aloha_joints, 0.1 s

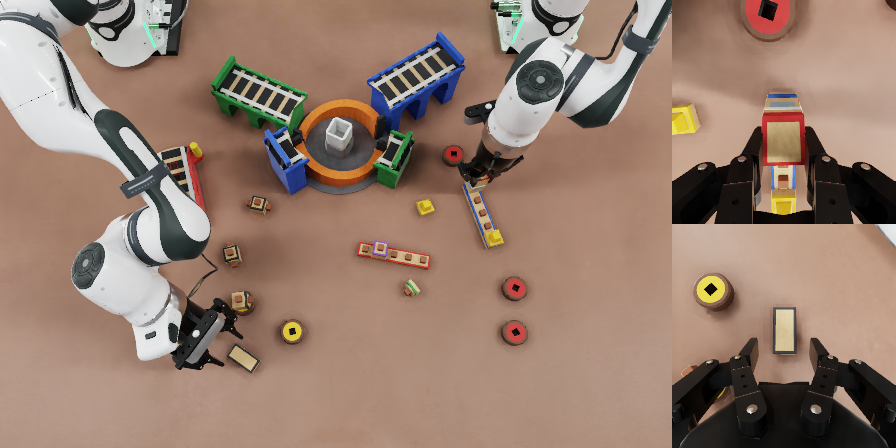R joints 8 56 16 -78 17 154 -56, 769 -208 56, 27 42 -87, 84 -55 0, 58. L joints 9 10 -34 -145 14 151 128, 413 322 80, 0 2 -100, -25 97 1, 32. Camera 859 22 1059, -33 -1 -94, 0 100 -1
[0.149, 0.177, -0.599, -2.523, 0.246, 2.642, 2.227, 0.36, 0.134, 0.978, 0.278, -1.354, 0.290, 2.691, -0.984, 0.66]

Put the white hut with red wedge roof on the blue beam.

[0.151, 0.182, -0.597, -2.523, 0.255, 2.647, 2.218, 0.00, 0.134, 0.978, 0.278, -1.353, 0.290, 2.691, -0.984, 0.65]
